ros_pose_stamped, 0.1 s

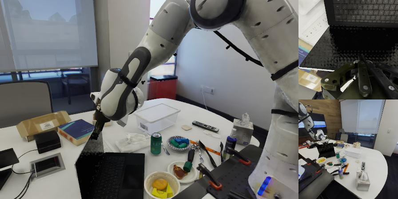R 598 360 209, 31 20 -93, -78 61 -12, 0. Camera -86 589 653, 74 -58 -34, -60 -80 3
pose: {position: {x: 0.5982, y: 0.3603, z: 0.2091}, orientation: {x: -0.440, y: 0.878, z: 0.022, w: 0.185}}
gripper: {position: 0.0003}

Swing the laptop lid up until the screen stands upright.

pose: {position: {x: 0.6199, y: 0.3962, z: 0.1973}, orientation: {x: -0.429, y: 0.885, z: 0.023, w: 0.181}}
gripper: {position: 0.0000}
